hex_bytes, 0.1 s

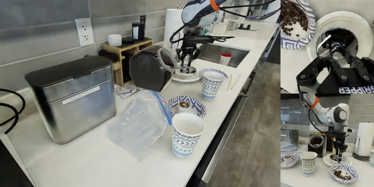R 263 337 836, 0 100 2, -99 0 -12, 38. Camera 408, 0 54 84, 100 -1 0

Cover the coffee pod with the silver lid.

8007FD7ED800800800FF7
